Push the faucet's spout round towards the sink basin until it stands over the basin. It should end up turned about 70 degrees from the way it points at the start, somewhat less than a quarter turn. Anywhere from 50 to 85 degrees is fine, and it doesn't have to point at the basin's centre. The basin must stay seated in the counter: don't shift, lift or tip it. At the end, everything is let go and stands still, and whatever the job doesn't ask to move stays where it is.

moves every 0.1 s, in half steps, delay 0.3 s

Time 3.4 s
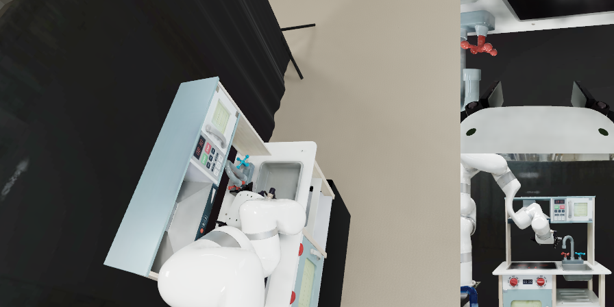C547 R395691352420542543547500588089e430591250

R484508517
R488506517
R494506520
R498504522
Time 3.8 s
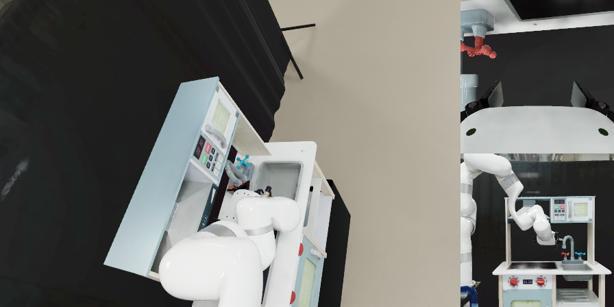C547 R392693355420542542547500588089e431591254

R504502522
R510500519
R517498518
R521498516
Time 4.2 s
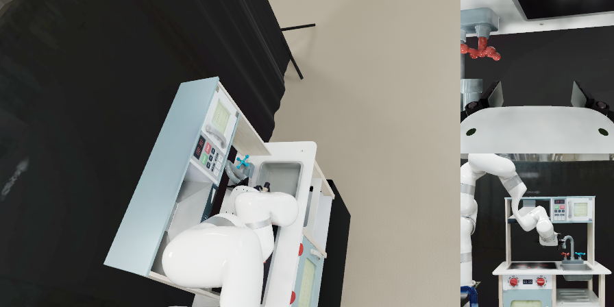C547 R391694359420542542547500588089e431593258

R523498514
R523500514
R523500516
R521500516
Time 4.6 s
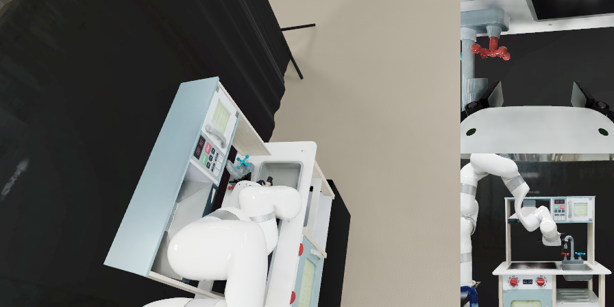C547 R393694362420542542546500589089e432594260

R521498516
R518498518
R518500520
R516500520
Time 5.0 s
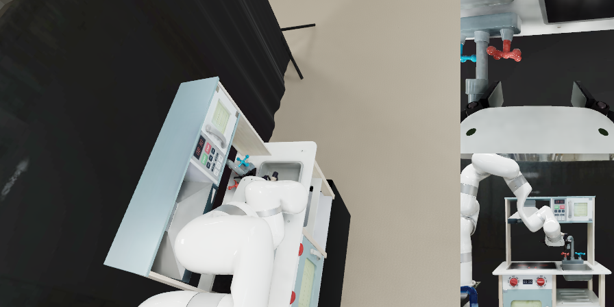C547 R397694365420542542546500589089e433595263

R514498521
R514498521
R512500523
R510500523
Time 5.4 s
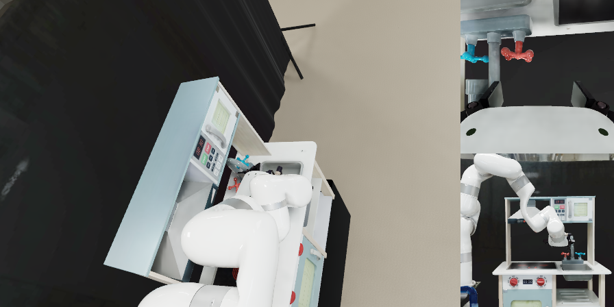C547 R400694368420542542546500589089e434596265

R508498523
R506498525
R509486507
R513472487
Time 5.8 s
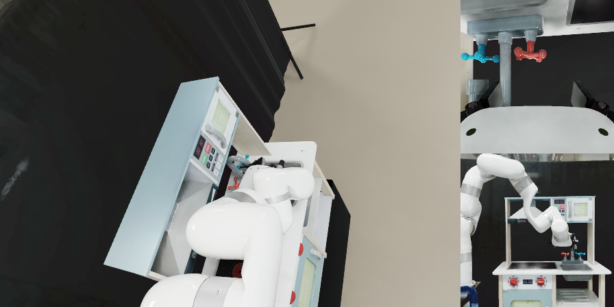C547 R402694373420542542546500589089e435597268

R533450471
R548438462
R560432463
R558434463
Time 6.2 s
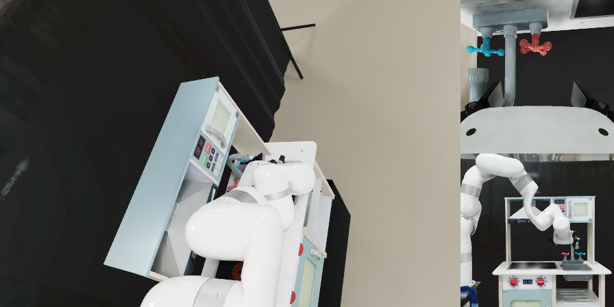C547 R404690373419542542546500589089e435596266

R536462479
R514490495
R500504498
hold
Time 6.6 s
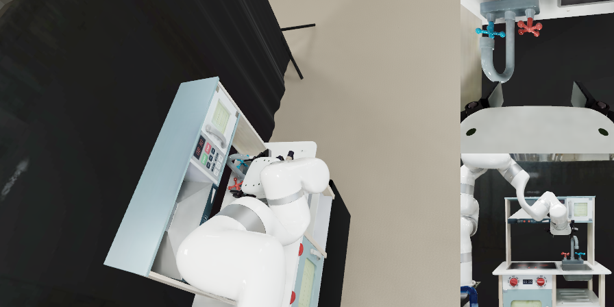C547 R413678366419542541546500589089e435592255

hold
hold
hold
hold
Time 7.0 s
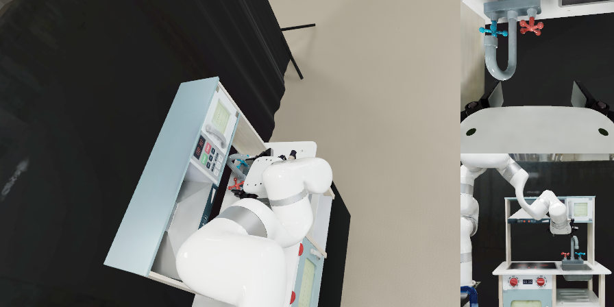C547 R415676365420542542547500588089e435592254

hold
hold
hold
hold
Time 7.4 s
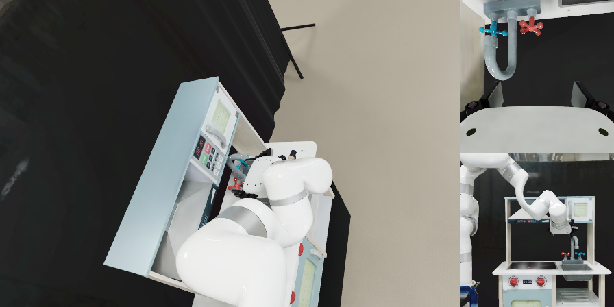C547 R415676365420542542547500588089e435592254

hold
hold
hold
hold
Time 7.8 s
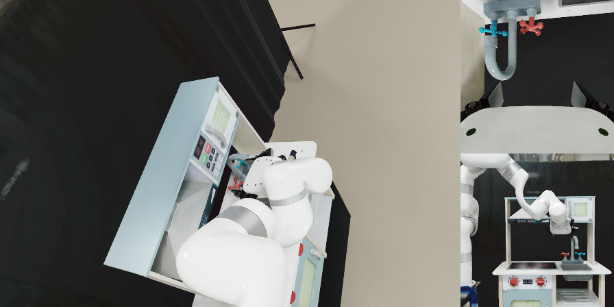C547 R415676365420542542547500589089e435592254

done
